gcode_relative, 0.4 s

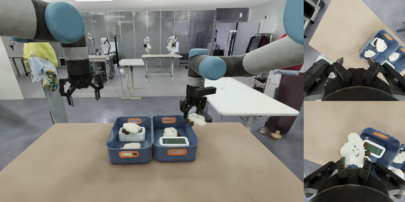R 610 -208 163, -1 0 -100, -40 92 1, 57. L 493 235 289, 0 0 -100, 62 -78 0, 85. Camera -27 -24 505, 92 1 -38, 1 -100 -1

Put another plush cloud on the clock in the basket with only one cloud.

T1 G91 G1 X-0.1 Y1.1 Z0.7 A0.0 B0.0 C0.0 S16.5
T2 G91 G1 X0.0 Y0.0 Z0.0 A0.0 B0.0 C0.0 S85.0
